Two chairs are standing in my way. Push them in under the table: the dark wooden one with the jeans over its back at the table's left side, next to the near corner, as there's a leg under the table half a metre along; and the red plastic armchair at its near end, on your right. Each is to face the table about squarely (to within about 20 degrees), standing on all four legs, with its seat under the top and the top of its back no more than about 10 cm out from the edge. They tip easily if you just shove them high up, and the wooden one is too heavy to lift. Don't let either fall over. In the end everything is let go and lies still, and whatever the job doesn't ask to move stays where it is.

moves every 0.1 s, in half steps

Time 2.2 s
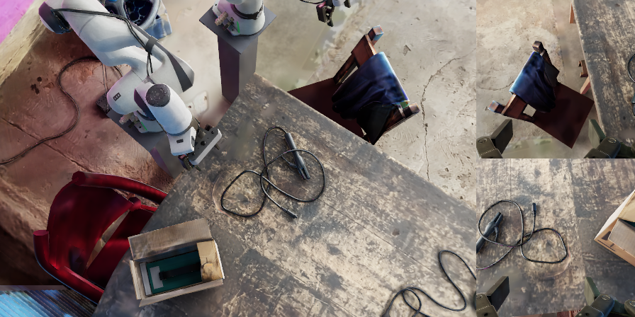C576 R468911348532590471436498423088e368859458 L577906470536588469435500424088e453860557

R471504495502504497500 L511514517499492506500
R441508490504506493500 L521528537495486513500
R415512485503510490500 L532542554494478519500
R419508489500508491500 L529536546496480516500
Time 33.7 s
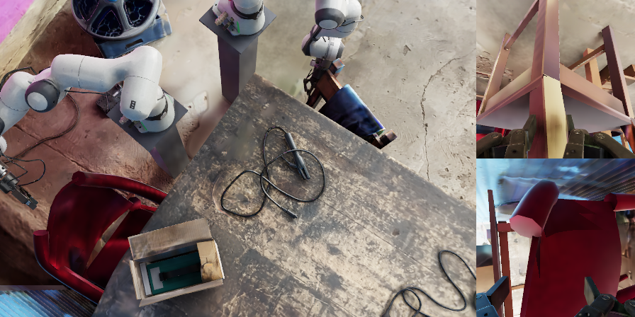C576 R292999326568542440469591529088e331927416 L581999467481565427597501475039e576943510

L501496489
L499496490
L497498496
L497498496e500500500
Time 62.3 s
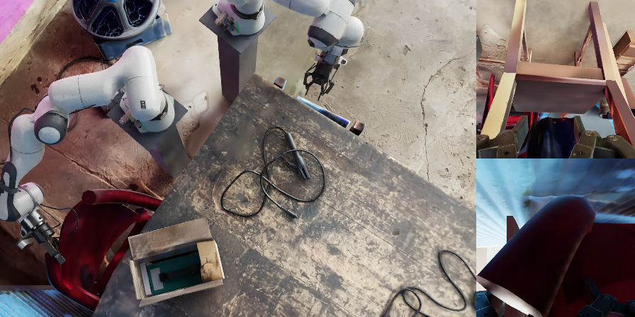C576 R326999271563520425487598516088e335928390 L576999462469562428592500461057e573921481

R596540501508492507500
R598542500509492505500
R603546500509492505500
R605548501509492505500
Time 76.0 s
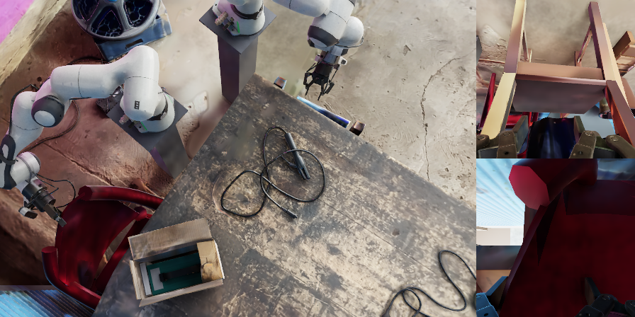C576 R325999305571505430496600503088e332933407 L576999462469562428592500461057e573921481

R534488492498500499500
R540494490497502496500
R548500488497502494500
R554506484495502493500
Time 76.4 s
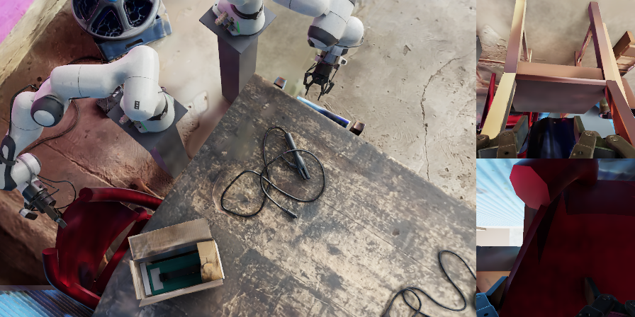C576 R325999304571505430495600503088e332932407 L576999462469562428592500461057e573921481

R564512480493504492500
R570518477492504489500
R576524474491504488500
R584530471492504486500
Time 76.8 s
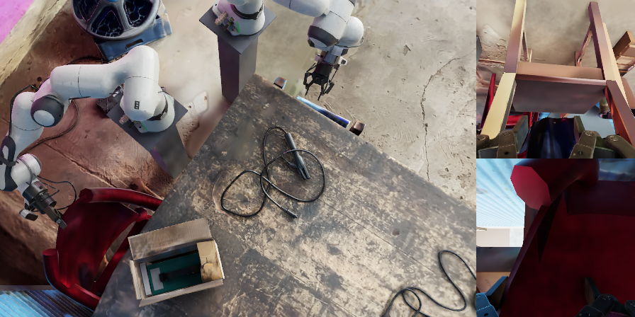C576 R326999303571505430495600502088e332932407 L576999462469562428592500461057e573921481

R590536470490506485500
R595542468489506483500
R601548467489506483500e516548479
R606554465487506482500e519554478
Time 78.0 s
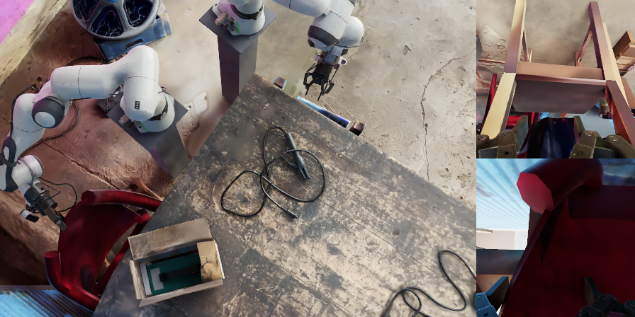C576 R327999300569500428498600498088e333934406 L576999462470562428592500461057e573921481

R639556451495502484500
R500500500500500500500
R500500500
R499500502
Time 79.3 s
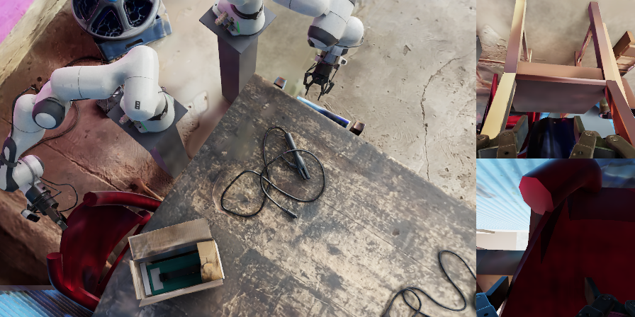C576 R326999302569500427498600498088e332933406 L576999462469562428592500461057e573921481

R525474571517494507500
R537478566517494507500
R540484556516496509500e485418556
R543490542513496510500e490432551
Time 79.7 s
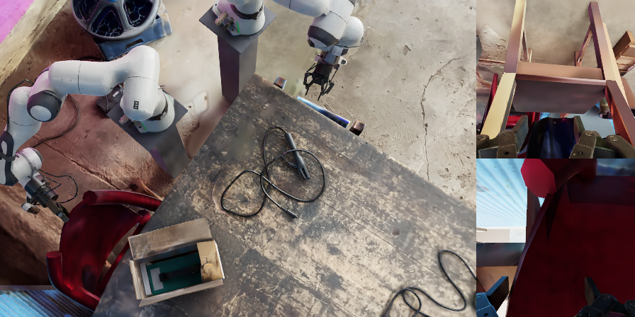C576 R328999310571507430495600505088e331925410 L576999462469562428592500461057e573921481

R543490530510498508500
R541488521509500505500
R535490515507500504500
R531490506504500505500
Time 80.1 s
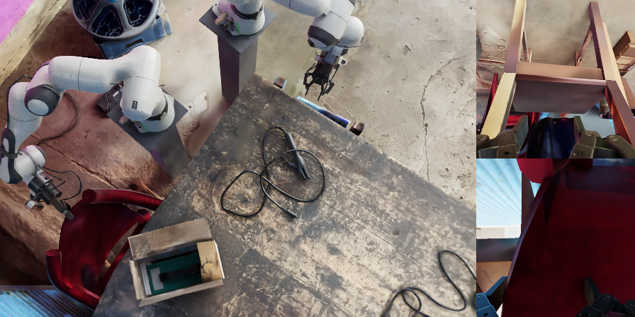C576 R332999313571509430494600507088e330922414 L576999462469562428592500461057e573921481

R527490501e499476527
R529492498e499480527
R530492496
R526492498
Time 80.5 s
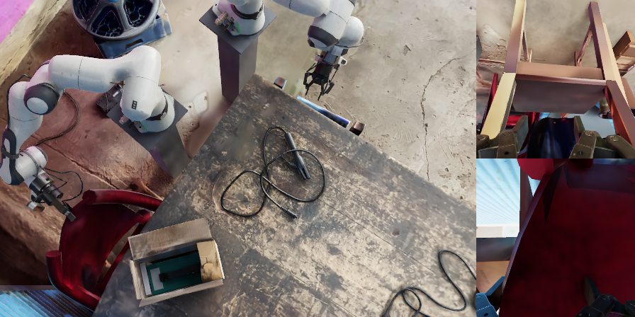C576 R334999311571511431492599508088e330922414 L576999462469562428592500461057e573921481

R524494502
R523494504
R522494505
R522494505
R522494505
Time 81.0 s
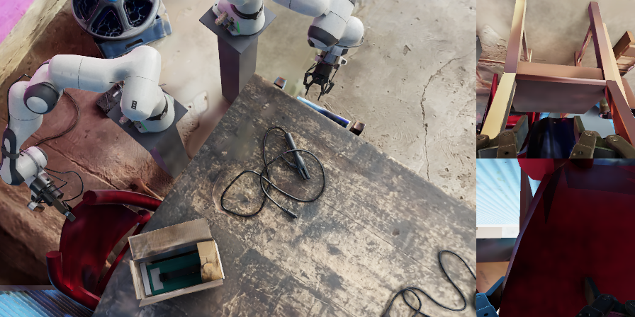C576 R334999311571511430492599508088e330921415 L576999462469562428592500461057e573921481

R522494505
R521494507
R520496509
R518496508
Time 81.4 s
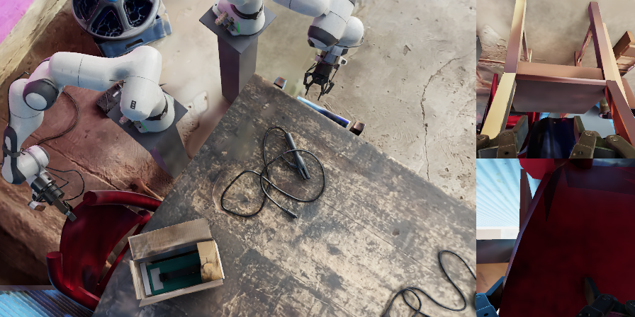C576 R335999311570512429492599508088e330920417 L576999462469562428592500461057e573921481

R516498504
R514498503
R512500502
R511500504
R511500504
R519506499500498496500
R527512497499496493500
R533518493498496492500
R542524491499494490500
R542524491497494489500
R547530490498494487500
R551532487496494486500
R554536484496494486500
R556538485497494485500
R560542483495492484500
R565544481495492484500
R566546480496492482500
R565546481496492482500
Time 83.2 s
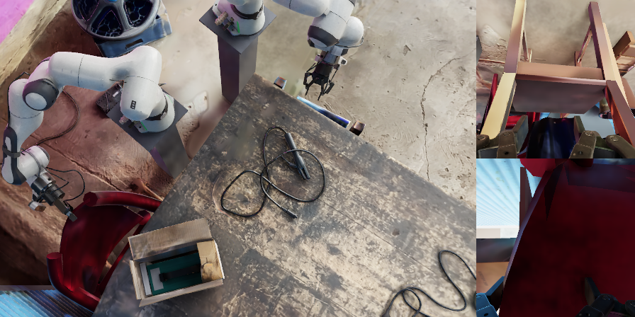C576 R335999311570512430491599508088e330920417 L576999462469562428592500461057e573921481

R565546481496492482500
R565548481496494482500
R564548483496494482500
R564548483496494482500
R564548483496494482500
R564548483496494482500
R564548483496494482500
R564548483496494482500
R564548483496494482500
R564548483496494482500
R564548483496494482500
R571548480496494482500
R580548476496494482500
R589548472496492482500
R597548465496492482500
R606548461496492482500
R615548458496492482500
R627548452496492482500e509560455
R626548451496492482500
R634550444495492484500e508558449
R632550443495492484500e509556448
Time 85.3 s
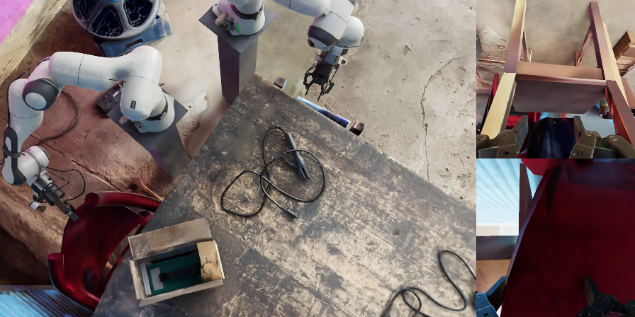C576 R336999312571513431491599509088e330919417 L576999462469562428592500461057e573921481

R638550437495494481500e507560442
R635552431496494482500
R500500500500500500500
R500500500500500500500
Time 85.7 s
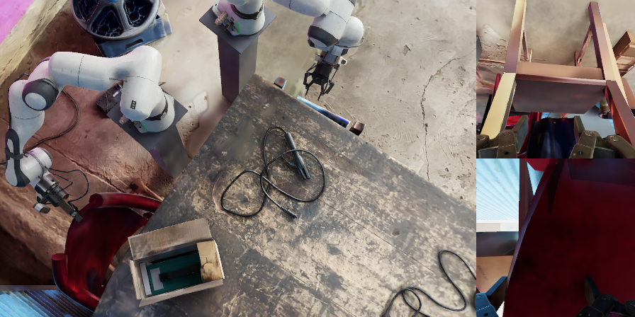C576 R341999311573512433492599508088e330919416 L576999462469562428592500461057e573921481

R508500493
R508502490
R500502491
R496502491
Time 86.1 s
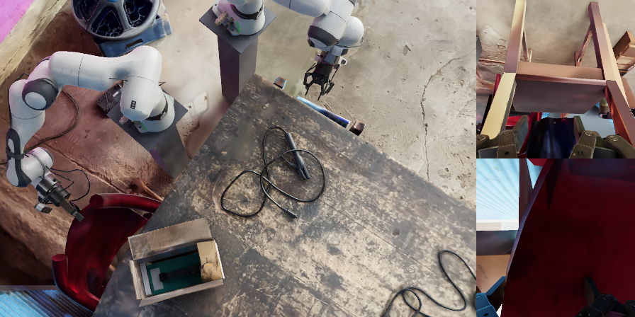C576 R342999311573511433492599508088e330919417 L576999462469562428592500461057e573921481

R496502491
R502508488497500496500
R507514483496500495500
R514520478493500492500
R519526474492500489500
R521512475489500487500
R524498474488502484500
R526484473485502482500
R527470472482502479500
R529458473479502477500
R532444472476502473500
R534434471474502472500
R534422471473502471500e503526504
R534422471473502471500e503526504
R530430471474504472500
R509454471481508480500
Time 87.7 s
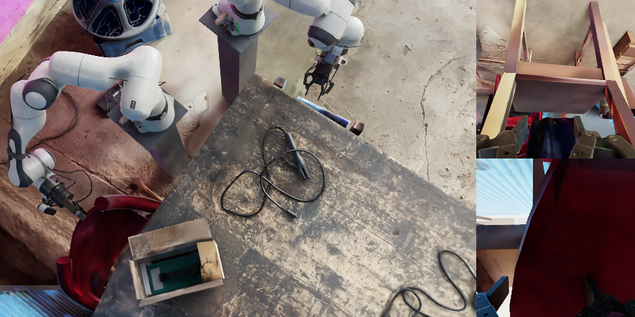C576 R347999311576502435500600502088e330920417 L576999462469562428592500461057e573921481

R497466476485508485500
R493470476486510488500
R493472476488510489500
R493472476488508489500
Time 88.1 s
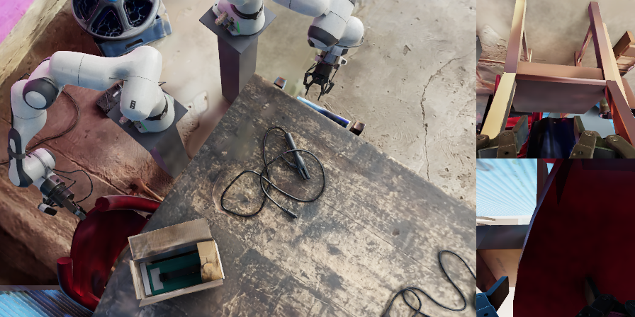C576 R347999310575499434502600500088e330920418 L576999462469562428592500461057e573921481

R493478476490508490500
R493486480492506493500
R490490481494506494500
R488496484497504498500
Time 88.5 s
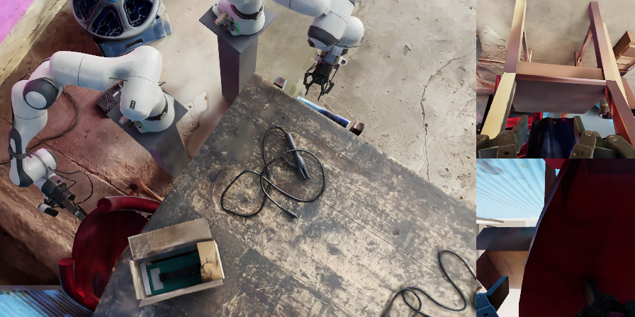C576 R348999309574494433505600497088e330921418 L576999462469562428592500461057e573921481

R489498487
R490502490
R491504491
R494506494
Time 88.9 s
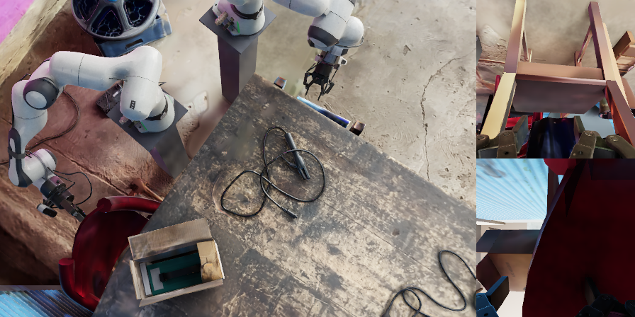C576 R347999308573493432505600496088e330922418 L576999462469562428592500461057e573921481

R497506496
R502506497
R502506497
R504506497
R498518499504500505500
R496528500509500509500
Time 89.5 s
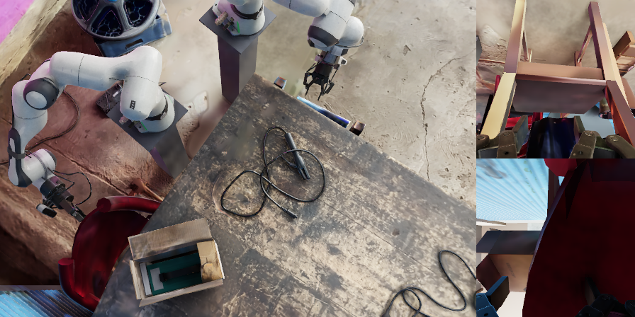C576 R346999308573493432505600496088e330922418 L576999462469562428592500461057e573921481

R492540502511500513500
R491550504516500516500
R493556508517498519500
R497560510519496520500
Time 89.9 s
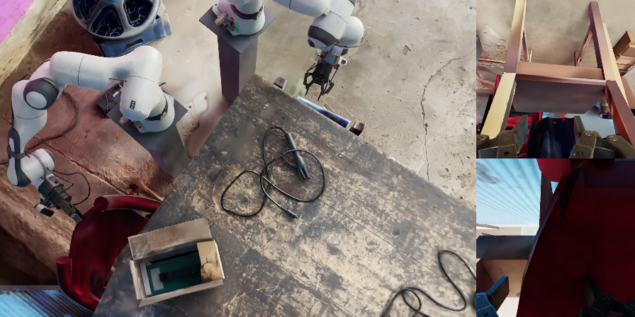C576 R343999307571499429501600499088e330922418 L576999462469562428592500461057e573921481

R502558513519492520500
R507558516521490521500
R513550518518488517500
R517540519516488513500
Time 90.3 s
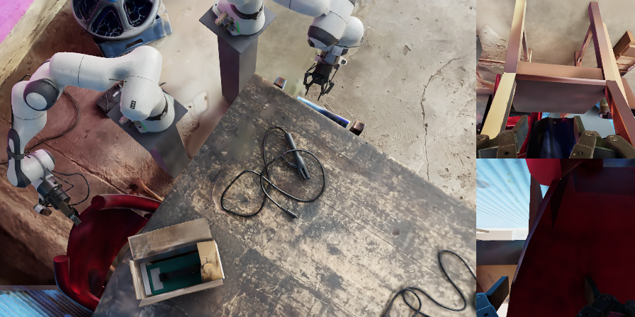C576 R341999306569504428497600503088e330922417 L576999462469562428592500461057e573921481

R529540518511486509500
R537544516510486508500
R545550514507486504500
R549554511506486501500
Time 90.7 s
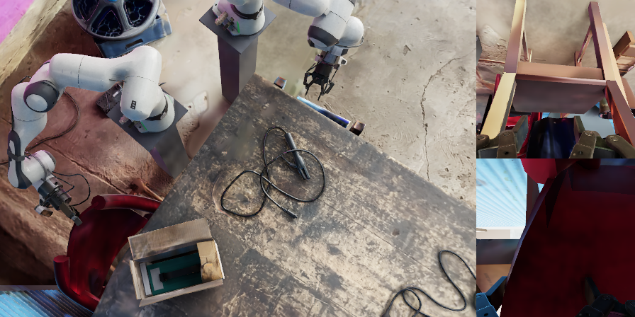C576 R341999306570505429497600504088e330923416 L576999462469562428592500461057e573921481

R552558509503486499500
R561564506502486497500
R563562505504486497500
R568560506503484499500
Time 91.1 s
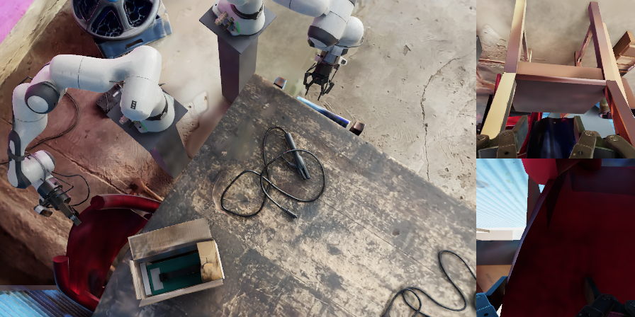C576 R340999306569503428498600503088e330925415 L576999462469562428592500461057e573921481

R500500500500500500500
R500500500
R501500503
hold
R508504502
R518508501503498504500
R528512499504498505500
R539518499505496507500
R551522499507496508500
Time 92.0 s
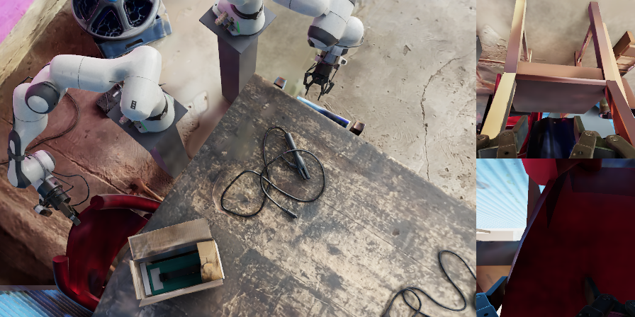C576 R340999306569503428498600502088e330925416 L576999462469562428592500461057e573921481

R563526503508496511500
R572528506509494509500
R574528516509494509500e497474498
R583530523509494509500
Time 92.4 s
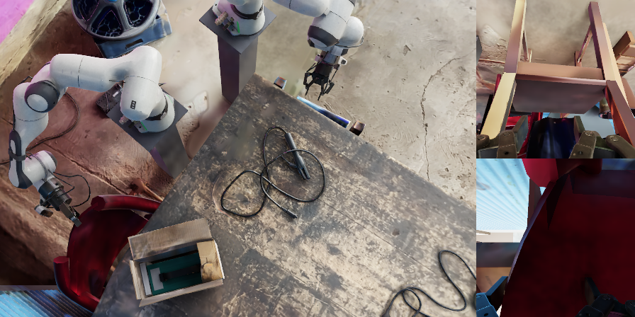C576 R341999305568503426498600502088e330924417 L576999462469562428592500461057e573921481

R587532532509492509500
R592534540509490509500
R597536544509488509500
R600538551509488509500e499476511
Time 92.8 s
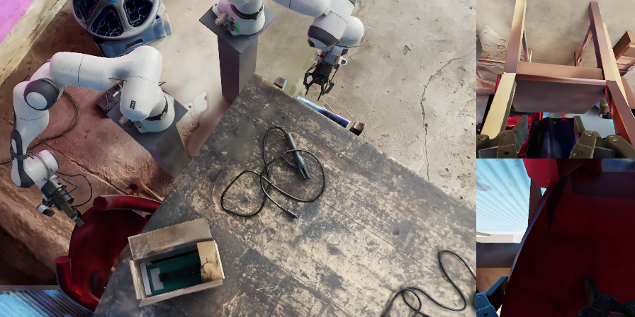C576 R342999305566503425497600501088e330923418 L576999462469562428592500461057e573921481

R610536554510488508500e498472515
R623538559510486508500
R628540562511486509500e497472517
R628540557511484509500
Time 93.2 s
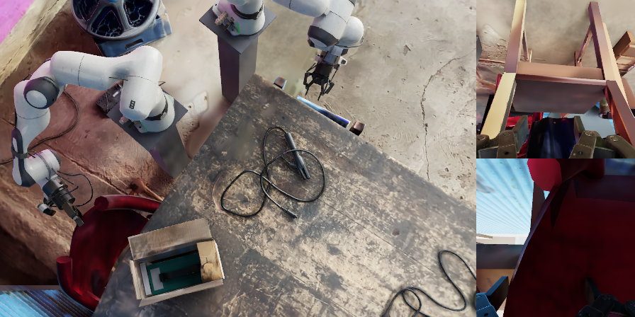C576 R343999305565501424498600500088e330923419 L576999462469562428592500461057e573921481

R631544561513482510500e498470512
R636544560514482508500
R628540562514482508500
R626546561515480510500e497470505
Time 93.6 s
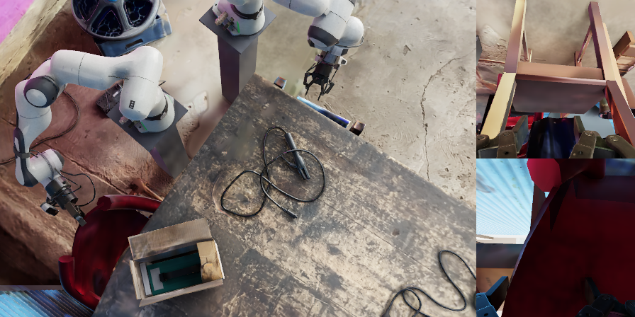C576 R346999305564500423498600499088e330923420 L576999462469562428592500461057e573921481

R627544559515480510500
R627546564517478511500e498470508
R628544562517478511500
R622546565515480510500e498472508
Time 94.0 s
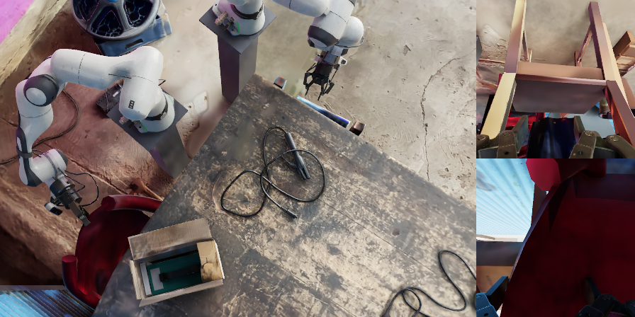C576 R350999305564500423499600499088e330923421 L576999462469562428592500461057e573921481

R629548569517478511500e497470510
R619552566517480511500e499476506
R618552563517480511500
R621556567516478513500e498478503
